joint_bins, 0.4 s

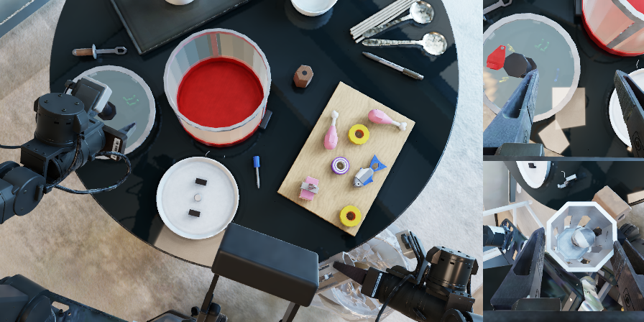R joints 6 80 -32 -2 48 11, 243 -182 129, 7 79 -61, 2 -61 -79, 50. L joints -7 66 -40 -6 3 1, 352 298 202, 64 -6 -76, -9 -100 0, 64. Camera 239 19 960, 15 6 -99, 34 -94 0

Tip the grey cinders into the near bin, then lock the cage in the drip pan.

112 135 133 125 144 135 61 128 128 128 128 128 128 165
